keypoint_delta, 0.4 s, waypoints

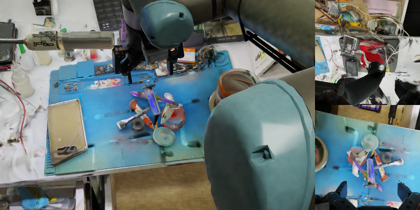R -45 717 609, 0 100 0, -96 0 -29, 87. L -569 430 307, -5 88 47, -99 1 -12, 87. Camera 845, -3 80 59, 100 4 0

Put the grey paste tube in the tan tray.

R499567506448501484553501516
